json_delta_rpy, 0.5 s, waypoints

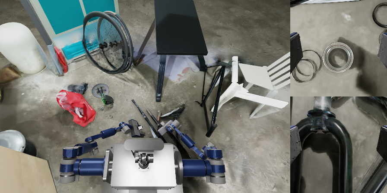R 452 -193 110, 45 2 -89, 57 -77 27, 76. L 420 8 59, 14 -53 -83, -97 -25 0, 77. Camera -142 3 1584, 53 -1 -85, 1 -100 2

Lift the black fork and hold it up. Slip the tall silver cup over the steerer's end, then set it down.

{"right": {"position": {"x": -10.9, "y": -43.7, "z": -51.4}, "rotation": {"roll": 1.5, "pitch": 1.3, "yaw": -0.4}, "grip": 0.65}, "left": {"position": {"x": 3.8, "y": 0.8, "z": -31.9}, "rotation": {"roll": 0.1, "pitch": 0.0, "yaw": -0.3}, "grip": 0.73}}
